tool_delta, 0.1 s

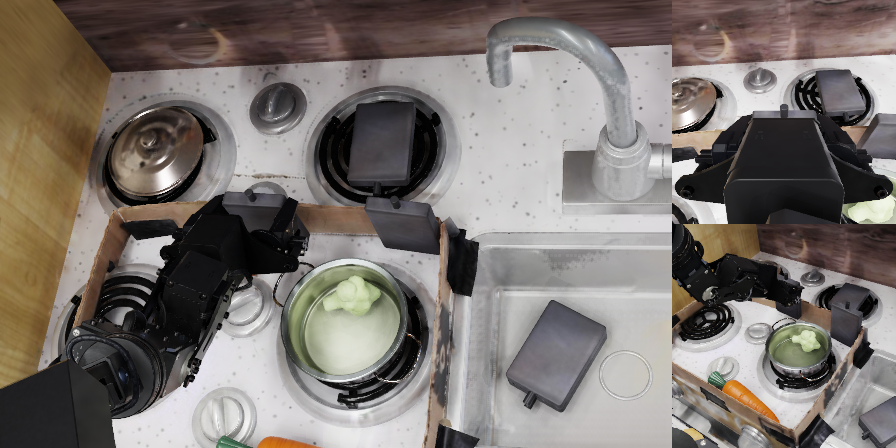R -231 626 324, 14 56 82, 98 2 -18, 48. Camera 705, -23 87 44, 97 26 0

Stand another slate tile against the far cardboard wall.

R498498505501501497493
